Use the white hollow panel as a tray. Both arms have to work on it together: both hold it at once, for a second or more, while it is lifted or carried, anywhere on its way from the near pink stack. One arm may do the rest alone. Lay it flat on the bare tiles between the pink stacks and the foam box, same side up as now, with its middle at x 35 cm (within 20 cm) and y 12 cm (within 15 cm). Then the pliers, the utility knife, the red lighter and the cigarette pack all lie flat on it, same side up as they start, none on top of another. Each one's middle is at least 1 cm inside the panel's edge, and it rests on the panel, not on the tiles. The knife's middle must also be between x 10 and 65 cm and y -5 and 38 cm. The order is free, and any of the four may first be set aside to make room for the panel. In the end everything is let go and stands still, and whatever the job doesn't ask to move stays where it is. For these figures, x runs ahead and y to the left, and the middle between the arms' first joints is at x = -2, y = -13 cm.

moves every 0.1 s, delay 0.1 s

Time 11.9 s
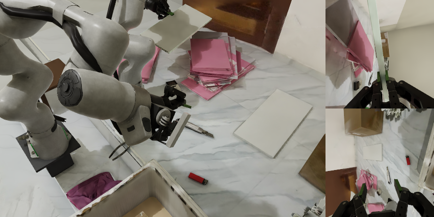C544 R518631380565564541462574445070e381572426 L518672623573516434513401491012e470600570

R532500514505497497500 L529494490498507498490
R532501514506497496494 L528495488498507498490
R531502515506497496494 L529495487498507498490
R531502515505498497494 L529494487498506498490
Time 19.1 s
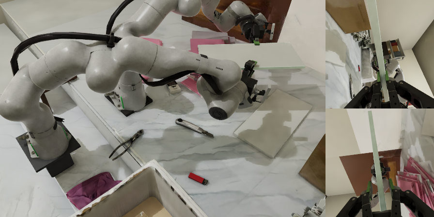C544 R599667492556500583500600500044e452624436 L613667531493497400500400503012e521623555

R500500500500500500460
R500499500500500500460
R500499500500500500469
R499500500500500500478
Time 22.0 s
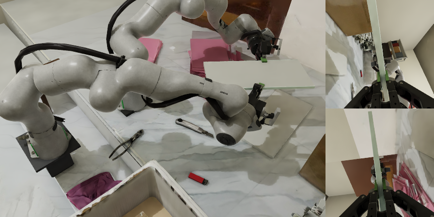C544 R605677470556500583500600501022e455638428 L618676510493497400500400503012e525621548

R500501500499499501517
R500500500499499500508
hold
hold
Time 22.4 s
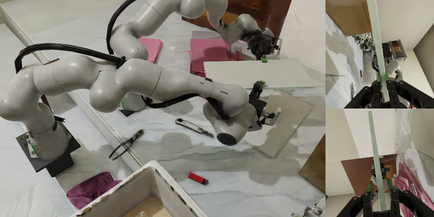C544 R605677470556500583499600500039e455638428 L619676510493497400500400503012e525621548

hold
hold
hold
hold
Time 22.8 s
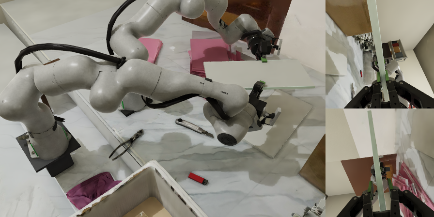C544 R605677470556500583499600500039e455639427 L619676510493497400500400503012e525622548

hold
R500500486 L503500507
R499500471 L506500514
R496501466 L507500519
R492504472500500501500 L506500519
R485511489493499506500 L506500517
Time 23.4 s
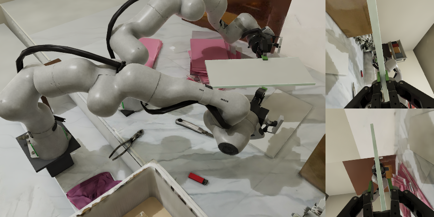C544 R604678458556501583499600500039e454636424 L621676516494496400500400504012e526626550

R477513497487497510500 L507500517
R472514503485497513500 L503500510
R470518505486497512500 L500501503
R469523506486497512500 L498500499
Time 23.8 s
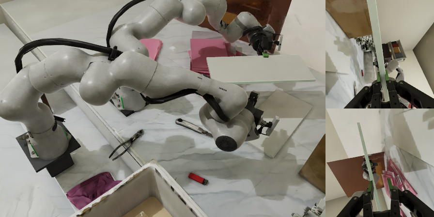C544 R593684458550525583484597481039e451624425 L623677520493496400500400504012e527632551

R469520504487497512500
R470517504486498512504
R469519504486497512500
R469520504486497512505
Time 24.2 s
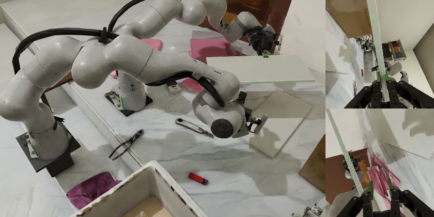C544 R581693460540549578469587461043e447614430 L623677520493496400500400504012e527631551

R469519504486497512500
R469519503486497511500
R469518505486497512500
R469519503486497512500
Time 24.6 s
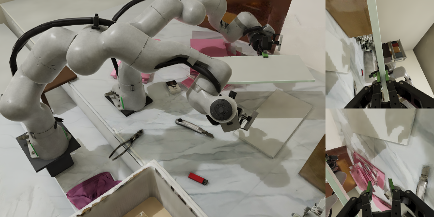C544 R568701461526569568457571444044e443608437 L623676520493497400500400503012e527631551

R470519503485497511500
R470518504486497511500
R469518504486497512500
R469519503486497512505
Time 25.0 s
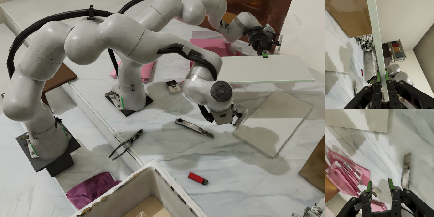C544 R556709463509584553450550429044e441605443 L623676520493497400500400503012e527631551

R469518502486497512505
R469517503486497511505
R469516503486497511500
R481509502492498507500
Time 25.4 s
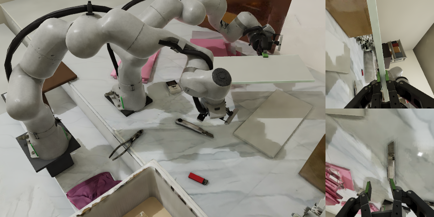C544 R543717464492594534447525419050e440604449 L623677520493497400500400503012e527631551

R487511502494498505500
R489515499494498505500
R488519502493498506500
R495514505496499504500
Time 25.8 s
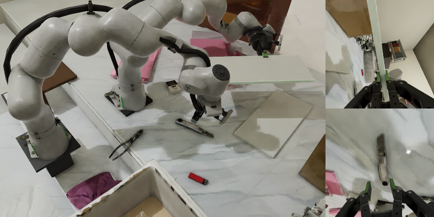C544 R538721464485595527447515416050e440605452 L623677520493497400500400503012e527631551

R498510501498500502500
R499509499499500501500
R498509502499499501500
R499508503
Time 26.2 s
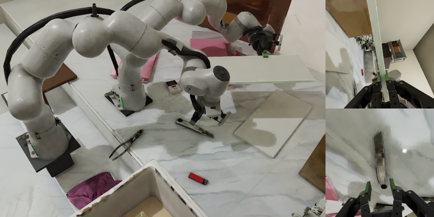C544 R537726465482596523447510416050e441609454 L623677520493497400500400503012e527631551

R500508502499499501500
R500507501
R500507502498500501500
R499504502
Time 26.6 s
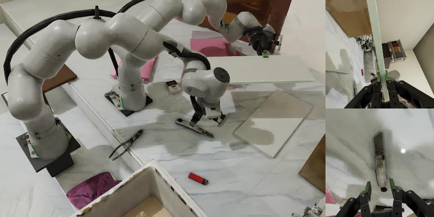C544 R537729465480596522447508415050e442610455 L623677520493497400500400503012e527631551

R500501502
hold
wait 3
R498507499
R497512499
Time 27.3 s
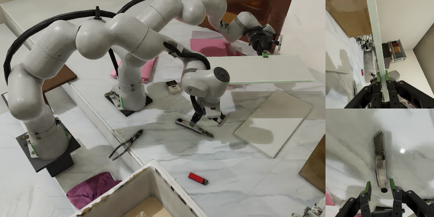C544 R536730465480596521447507415050e443611455 L623677520493497400500400503012e527631551

R498514498501501500500
R500508500
R500505501
R500506502
